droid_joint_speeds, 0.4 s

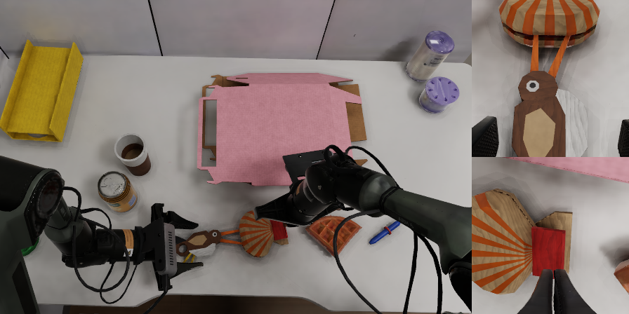R joints 35 100 -51 10 41 20, 225 -102 78, -2 18 -98, 19 -97 -18, 0. L joints -17 120 -17 61 -60 6, 182 82 35, 13 -81 -57, -99 -17 2, 73. Camera 10 5 863, 40 -1 -91, 0 -100 1

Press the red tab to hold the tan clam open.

[0.00, 0.06, 0.03, 0.02, -0.09, -0.03, 1.00, -0.11, 0.08, -0.05, -0.12, -0.03, 0.02, 0.28]
